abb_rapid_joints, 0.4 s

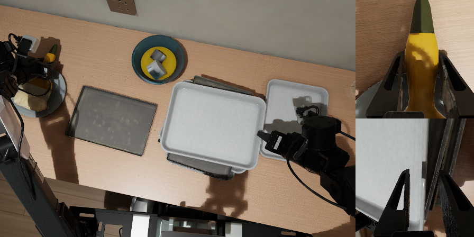R joints 20 86 -64 27 16 37, 309 -177 161, 41 47 -79, -11 -83 -55, 27. L joints 26 134 -100 14 -26 29, 522 502 32, 64 -14 -76, -23 -97 -1, 34. Camera 184 44 865, 21 2 -98, 8 -100 0
T_ROB_R: MoveAbsJ [20.3,86.4,-64.2,27.4,15.8,37.0], vmax, fine, tool0;
T_ROB_R: g_MoveTo 27.3;
T_ROB_L: MoveAbsJ [25.8,133.9,-99.8,13.9,-26.0,29.3], vmax, fine, tool0;
T_ROB_L: g_MoveTo 33.7;

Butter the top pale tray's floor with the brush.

T_ROB_R: MoveAbsJ [22.0,88.5,-61.2,21.8,14.7,38.1], vmax, fine, tool0;
T_ROB_R: g_MoveTo 0.0;
T_ROB_L: MoveAbsJ [25.8,134.9,-98.4,11.8,-26.1,29.8], vmax, fine, tool0;
T_ROB_L: g_MoveTo 57.5;
